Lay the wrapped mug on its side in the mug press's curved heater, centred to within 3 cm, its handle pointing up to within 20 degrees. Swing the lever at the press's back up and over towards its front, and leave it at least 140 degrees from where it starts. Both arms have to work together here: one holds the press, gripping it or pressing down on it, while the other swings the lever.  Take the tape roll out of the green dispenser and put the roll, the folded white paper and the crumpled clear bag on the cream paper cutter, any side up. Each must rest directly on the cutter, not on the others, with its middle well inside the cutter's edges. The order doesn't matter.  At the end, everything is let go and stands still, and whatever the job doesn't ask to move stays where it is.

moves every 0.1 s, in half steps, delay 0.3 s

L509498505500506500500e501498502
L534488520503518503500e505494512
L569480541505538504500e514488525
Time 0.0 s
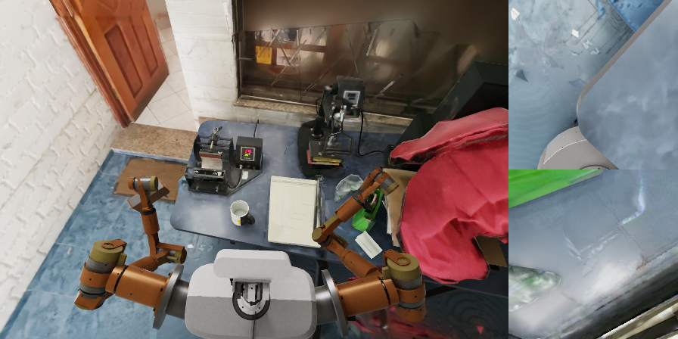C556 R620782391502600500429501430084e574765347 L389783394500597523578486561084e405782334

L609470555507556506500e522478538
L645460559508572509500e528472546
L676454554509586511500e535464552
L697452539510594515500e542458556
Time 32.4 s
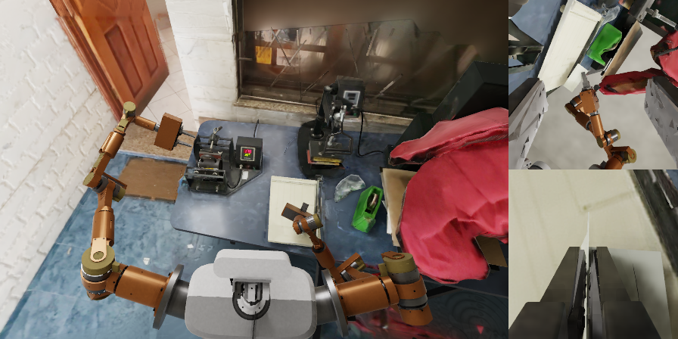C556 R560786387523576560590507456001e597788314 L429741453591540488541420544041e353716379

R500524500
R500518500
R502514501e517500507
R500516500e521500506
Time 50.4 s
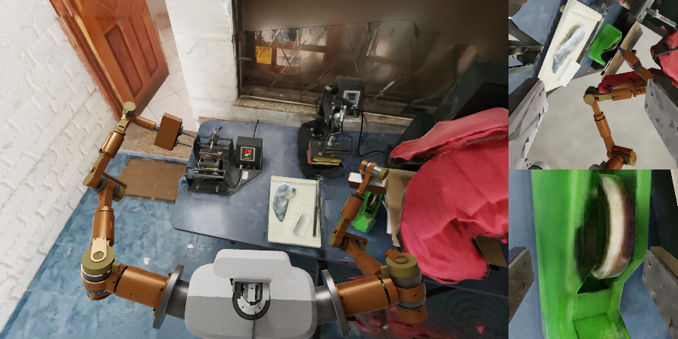C556 R643778408543590507583464457046e594771346 L429741453591540488541420544042e353716379

R516508496490506514495
R513504498493504508500
R511504499495504509494
R513506498493504510495
R513504498493504508500
R511502497493504508494
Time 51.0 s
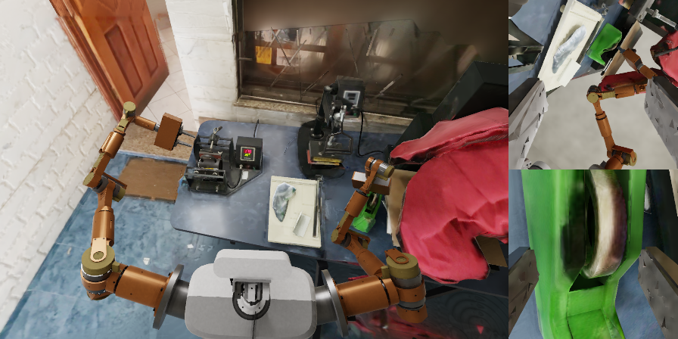C556 R645780407535594500584468457039e597769349 L429741453591540488541420544042e353716379

R511504497493504510495
R513504500493504508500
R509502498496502507500
R507502498496502505500
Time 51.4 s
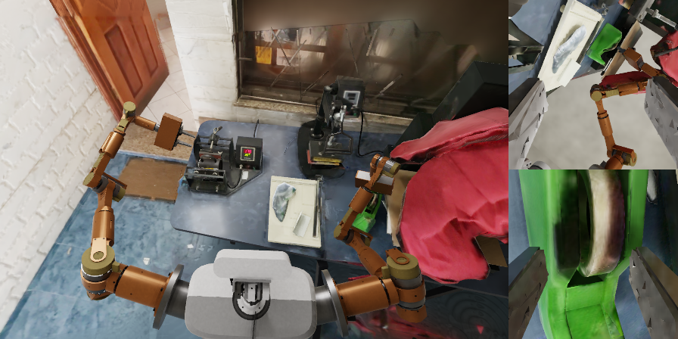C556 R648781406529596494585472456033e600767352 L429741453591540488541420544042e353716379

R507504498496504505500
R506504500496502505500
R506502500496502505500
R504502499
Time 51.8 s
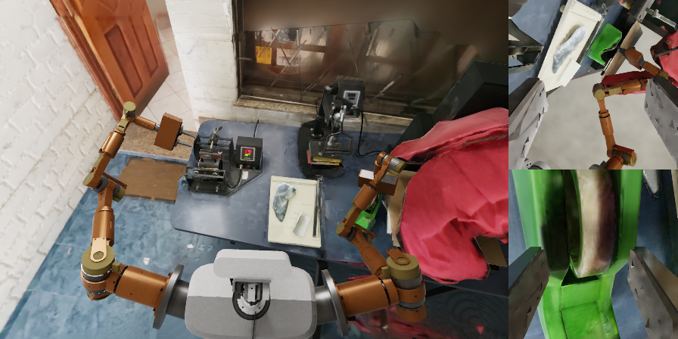C556 R649782406524596490585474455033e602765355 L429741453591540488541420544042e353716379

R504502499499500504500
R504502499
R504504499499502504495
R502504501499502504495
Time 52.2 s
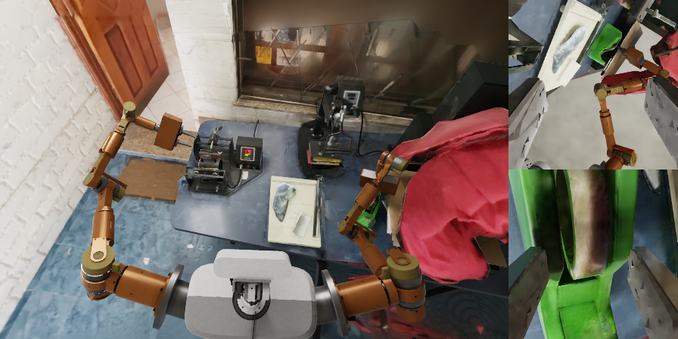C556 R650782405521597488586476455033e603764356 L429741453591540488541420544042e353716379

hold
R502502501501500502500
R502504499
R502504499499500502500
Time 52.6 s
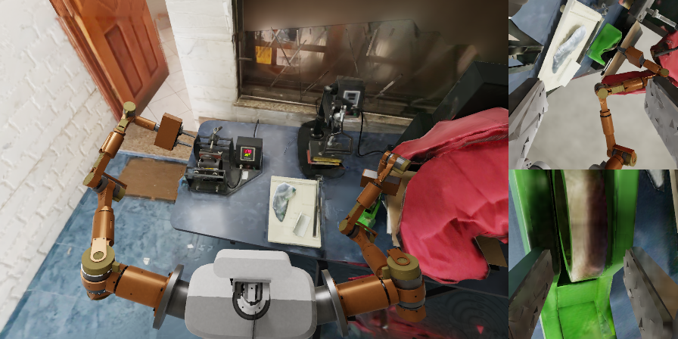C556 R651783405519597488586477454029e604763356 L429741453591540488541420544042e353716379

R502504501499500504500
R502502501
R502502499
R502504499499500504500
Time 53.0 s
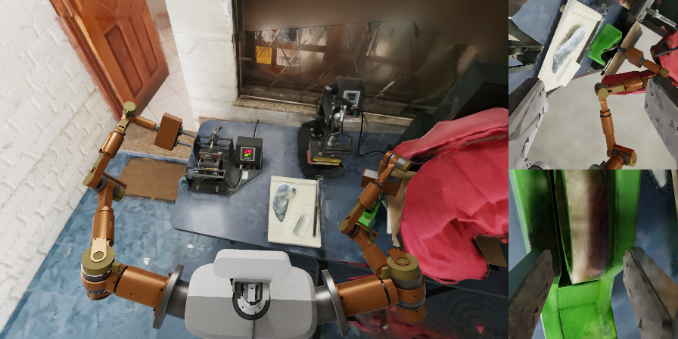C556 R651784405517598488586479454029e605763357 L429741453591540488541420544042e353716379

R502504499
R502502501501502502500
hold
hold
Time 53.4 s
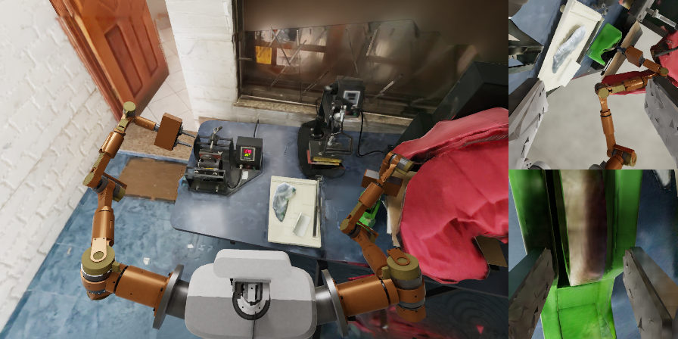C556 R652784405515598487587481454029e605763357 L429741453591540488541420544042e353716379

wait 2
R500504500
R501508498
R502508499
R502506499
R500506500
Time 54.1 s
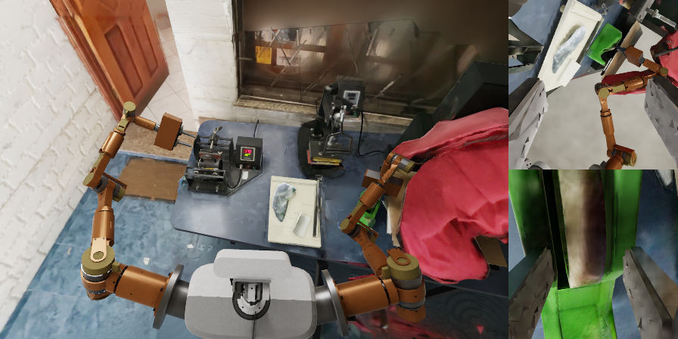C556 R652785405514598488587482454029e606763357 L429741453591540488541420544042e353716379

R500506500
R500506500
R500504500
R500504500
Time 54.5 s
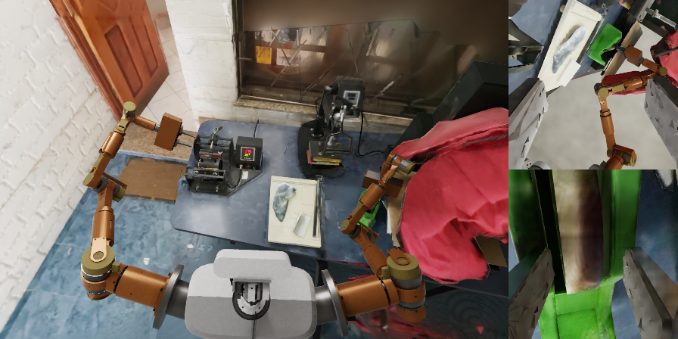C556 R653786405514598488587482453029e606763356 L429741453591540488541420544042e353716379

R500504500
R500504500
R500504500
R500506500
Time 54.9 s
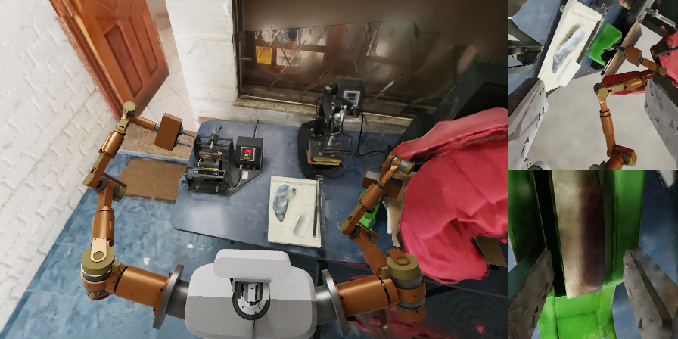C556 R653787405514598488586482453029e605764356 L429741453591540488541420544042e353716379

R501506498
R502504499499500502495
R502504499499500502495
hold
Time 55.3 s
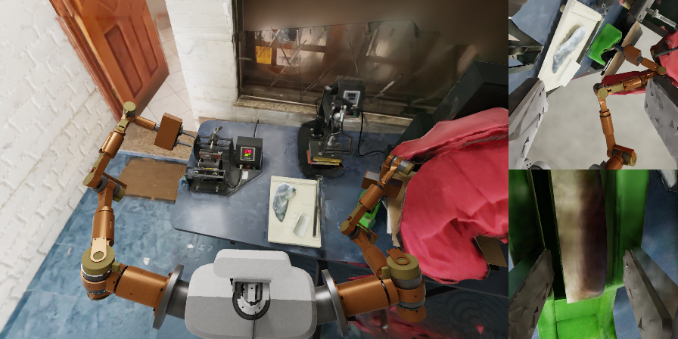C556 R653788405514598488587482453029e605764355 L429741453591540488541420544042e353716379

R500500500500500500490
R500500500500500500495
R500502500500500500490
R500502500500500500495
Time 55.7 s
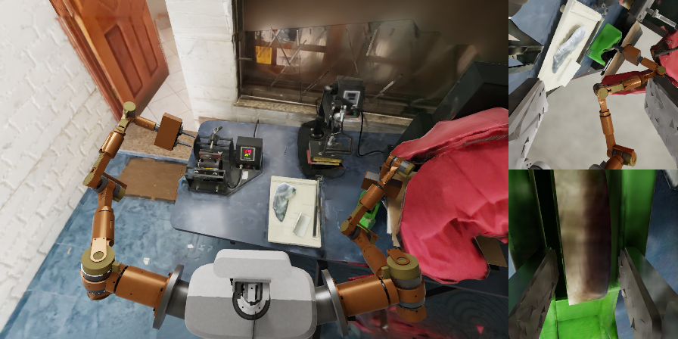C556 R652788405513598488587483454019e605764355 L429741453591540488541420544042e353716379

R500500500500500500491
R500500500500500500495
R500500500500500500495
R500500500500500500495
